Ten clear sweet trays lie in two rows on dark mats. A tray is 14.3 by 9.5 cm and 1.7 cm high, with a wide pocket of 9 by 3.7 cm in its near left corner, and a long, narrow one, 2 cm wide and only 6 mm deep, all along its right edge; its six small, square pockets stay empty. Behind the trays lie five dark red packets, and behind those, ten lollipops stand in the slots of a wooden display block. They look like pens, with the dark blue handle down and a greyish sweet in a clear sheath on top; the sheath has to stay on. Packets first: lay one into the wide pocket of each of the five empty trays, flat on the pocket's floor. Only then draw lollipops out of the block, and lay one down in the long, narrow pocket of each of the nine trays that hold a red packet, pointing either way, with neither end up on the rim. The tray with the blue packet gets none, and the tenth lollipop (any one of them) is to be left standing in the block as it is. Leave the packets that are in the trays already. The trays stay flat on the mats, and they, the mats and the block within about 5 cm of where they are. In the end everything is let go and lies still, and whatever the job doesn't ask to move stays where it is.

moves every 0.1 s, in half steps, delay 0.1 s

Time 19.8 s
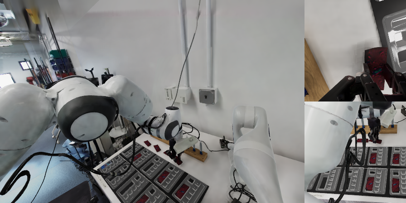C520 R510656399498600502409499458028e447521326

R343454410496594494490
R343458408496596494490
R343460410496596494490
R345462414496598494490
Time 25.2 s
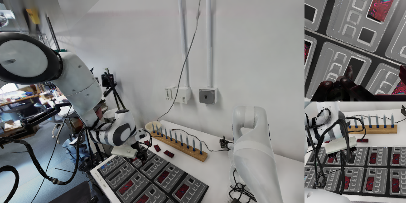C520 R456647394503600502406502535076e418494332

R594518659496430506500
R595522663496430506500
R588528654496434506500
R583532646498440506500
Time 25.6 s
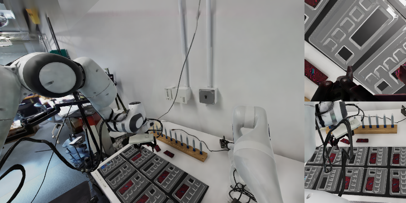C520 R469647414503600501400503502076e426504338

R570536625498448506500
R558538608498454506500
R543542585498464506500
R529544568498470506500
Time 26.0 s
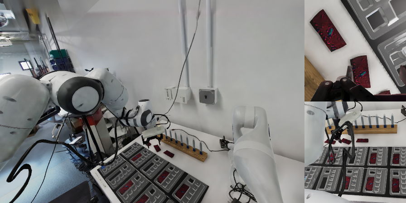C520 R479652430503600501403503477076e432518344

R516542549498478506500
R505538538498486504500
R498530528498490504500
R496524522498492504500
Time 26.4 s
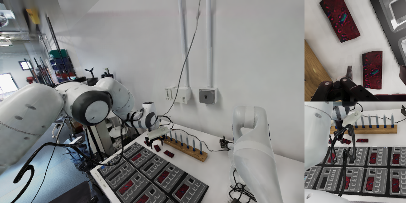C520 R483659434502600501405502469076e435528347

R496516520498494504500
R497510518500494504500
R497504518500494502500
R495498516500494502500
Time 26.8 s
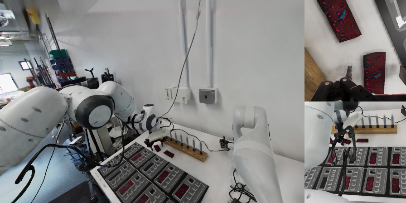C520 R483663435501600500405501469076e436531348

R495494518500494502500
R495494518
R495494518
R495494516
R495496514
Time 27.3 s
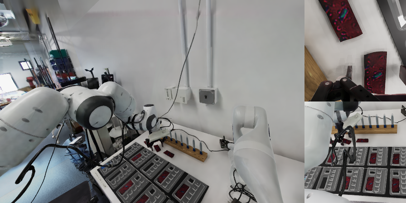C520 R483663435502600501405502468076e436531348

R495496508
R496498504
hold
hold
